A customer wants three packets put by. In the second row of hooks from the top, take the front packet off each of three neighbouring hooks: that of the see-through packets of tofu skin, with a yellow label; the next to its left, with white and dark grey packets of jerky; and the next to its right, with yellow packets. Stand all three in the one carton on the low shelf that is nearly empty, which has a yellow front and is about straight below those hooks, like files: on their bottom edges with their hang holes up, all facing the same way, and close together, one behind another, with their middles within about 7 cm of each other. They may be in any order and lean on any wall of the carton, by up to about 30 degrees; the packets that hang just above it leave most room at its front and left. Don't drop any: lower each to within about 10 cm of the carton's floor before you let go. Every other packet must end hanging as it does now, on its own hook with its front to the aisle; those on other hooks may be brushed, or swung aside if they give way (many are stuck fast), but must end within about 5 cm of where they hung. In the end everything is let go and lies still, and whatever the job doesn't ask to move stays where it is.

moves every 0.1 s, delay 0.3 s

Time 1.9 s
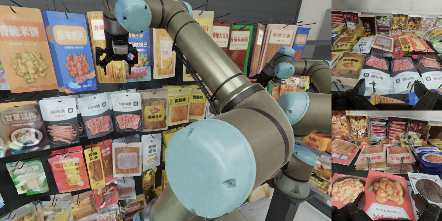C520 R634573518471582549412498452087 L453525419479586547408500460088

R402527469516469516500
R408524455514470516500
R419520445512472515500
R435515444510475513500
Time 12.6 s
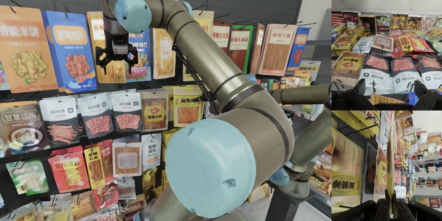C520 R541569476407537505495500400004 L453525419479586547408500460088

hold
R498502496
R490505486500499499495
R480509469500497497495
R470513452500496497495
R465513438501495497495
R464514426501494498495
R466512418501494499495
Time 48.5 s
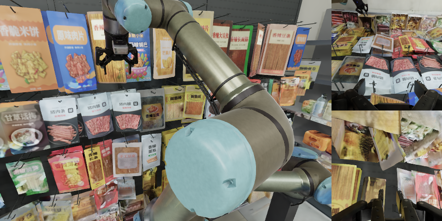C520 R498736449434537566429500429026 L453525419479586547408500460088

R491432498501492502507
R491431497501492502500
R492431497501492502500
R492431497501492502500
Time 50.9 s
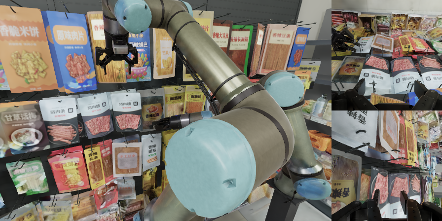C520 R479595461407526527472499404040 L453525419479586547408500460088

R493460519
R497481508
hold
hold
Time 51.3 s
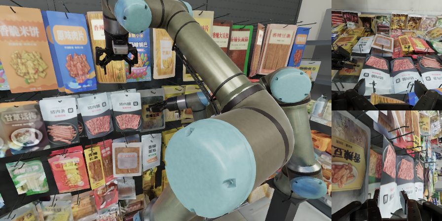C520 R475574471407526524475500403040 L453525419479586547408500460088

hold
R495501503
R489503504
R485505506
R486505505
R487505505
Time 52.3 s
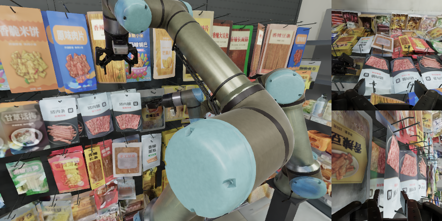C520 R469575473406526525475500403040 L453525419479586547408500460088

R486505505
R486505505
R487505504
R492504503
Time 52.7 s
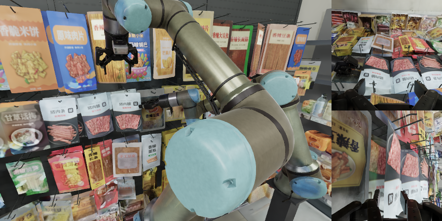C520 R463577475406526525475500403040 L453525419479586547408500460088

R492503501499498500500
R492504498499496500500
R490504498499496500500
R492504498500496499500
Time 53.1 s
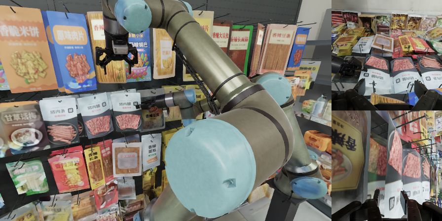C520 R460577476406526524475500403040 L453525419479586547408500460088

R495502499
R497502497500497500491
R498502496500497500491
R498502494500496500491
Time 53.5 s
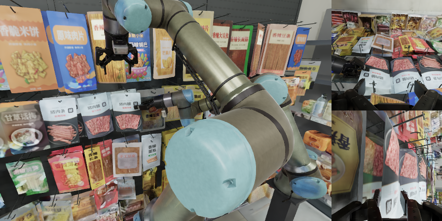C520 R457578475405526519480500402040 L453525419479586547408500460088

R498502495500496500500
R499501496500496500500
R499501497500497500493
R499501497500497500493
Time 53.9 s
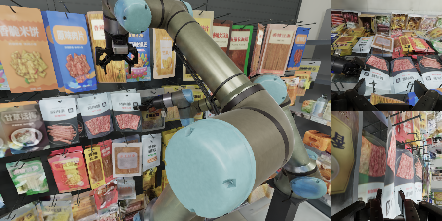C520 R456578473405526515484500401031 L453525419479586547408500460088

R499500497500498500493
R499500497500497500500
R499501498
R499501497500498500500
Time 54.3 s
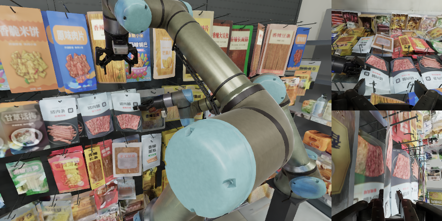C520 R456579471404526512488500401024 L453525419479586547408500460088

R499501498500498500500
R499501497
R499501498500498500500
R499502499
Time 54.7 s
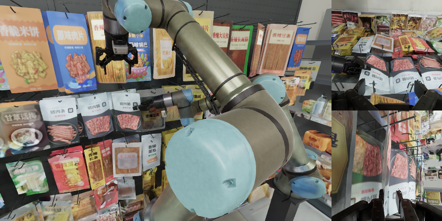C520 R456578470404526509491500400024 L453525419479586547408500460088

R499502499500499499476
R500502501500500499476
R500501501500500500476
R500499500500500500492
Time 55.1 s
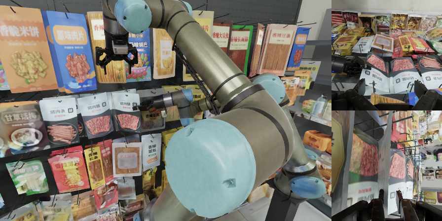C520 R455578469404526507492500400023 L453525419479586547408500460088

R500499498500499500495
hold
hold
hold
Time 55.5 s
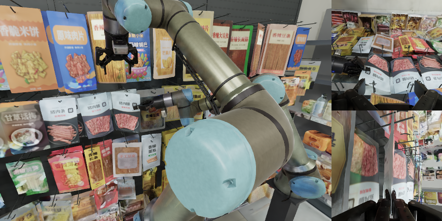C520 R455579470404526508492500400003 L453525419479586547408500460088

hold
hold
hold
R501498498
R501496497
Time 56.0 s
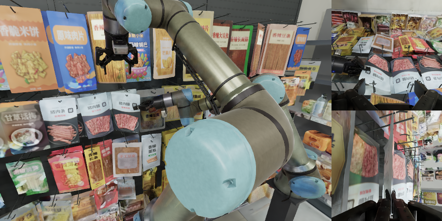C520 R455579470404526507493500400003 L453525419479586547408500460088

R501497497
R500498499
hold
hold
hold
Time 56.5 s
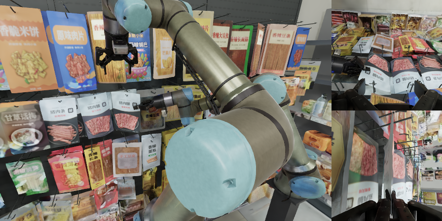C520 R456578469404526507493500400003 L453525419479586547408500460088

R502498494
R504496489
R506495485
R506493485
R506492485
R505492486
R504492487
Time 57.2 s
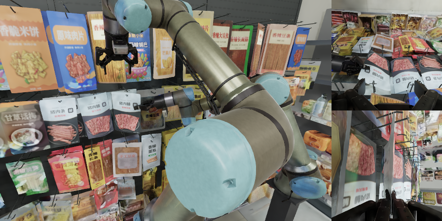C520 R457577466404527507492500400003 L453525419479586547408500460088

R504494488
R504496488
R505500487
R506505489
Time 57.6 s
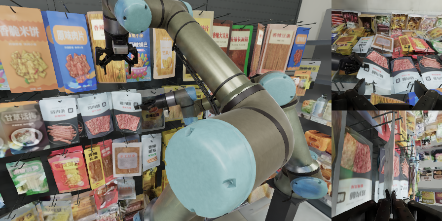C520 R459575462404527507493500400003 L453525419479586547408500460088

R506504487
R506502488
R505500489
R505501490
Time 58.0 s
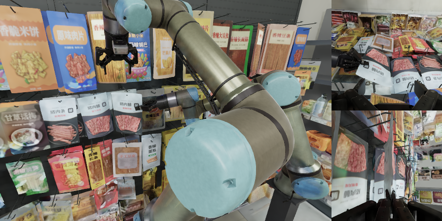C520 R461575457404526507493500400002 L453525419479586547408500460088

R504501491
R504501493
R507492486
R511483477
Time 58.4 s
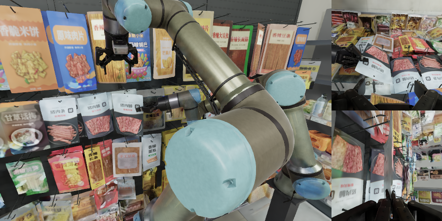C520 R462575453404526507493500400002 L453525419479586547408500460088

R509485481
R504494492
R500502502
R500502502
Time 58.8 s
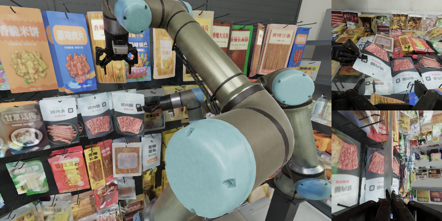C520 R466571445404526507493501400002 L453525419479586547408500460088

R500502502
R500502502
R500502501
R500502501
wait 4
R505504490500501500497
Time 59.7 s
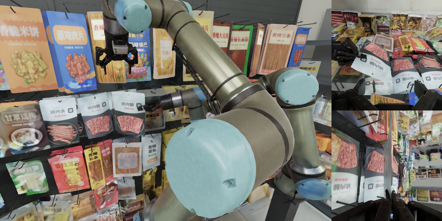C520 R466571446404526507493500400003 L453525419479586547408500460088

R521512465499503500497
R545522435499506499497
R569527417500507499497
R583529418501508499497
R582526433501507500497
R561516457500505501497
